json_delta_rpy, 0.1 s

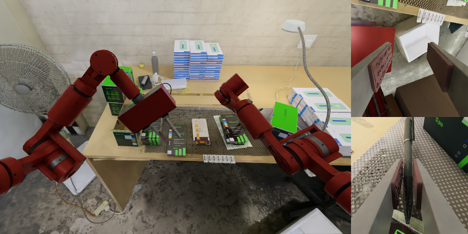R 678 -344 52, 38 -64 -67, -86 -51 0, 11. L 463 16 157, -20 -56 -80, 20 -83 52, 40. Base. Head 0 45. Camera 111 1 609, 71 0 -71, 0 -100 -1

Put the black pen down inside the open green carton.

{"right": {"position": {"x": -7.2, "y": 4.6, "z": 7.9}, "rotation": {"roll": -0.1, "pitch": 0.0, "yaw": 3.2}, "grip": 0.00}, "left": {"position": {"x": 4.1, "y": -0.5, "z": 0.7}, "rotation": {"roll": -0.3, "pitch": 4.7, "yaw": 4.6}, "grip": 0.43}}
